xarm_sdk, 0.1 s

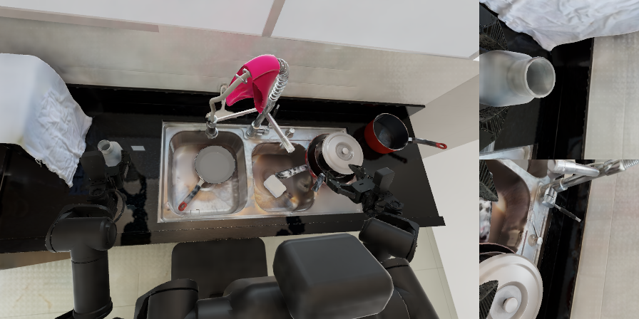R 382 -338 206, 79 21 -58, 26 -96 1, 95. L 453 456 138, 80 14 -59, 18 -98 0, 63. Camera 149 202 1004, 30 -21 -93, -6 -98 20
right.set_servo_cartesian([381.8, -338.1, 206.0, 178.9, -54.3, 16.2])
right.set_gripper_position(850)
left.set_servo_cartesian([453.0, 455.6, 138.1, 179.6, -54.1, 10.5])
left.set_gripper_position(570)

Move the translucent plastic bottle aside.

left.set_servo_cartesian([480.7, 447.6, 136.7, 180.7, -53.8, 4.9])
left.set_gripper_position(431)
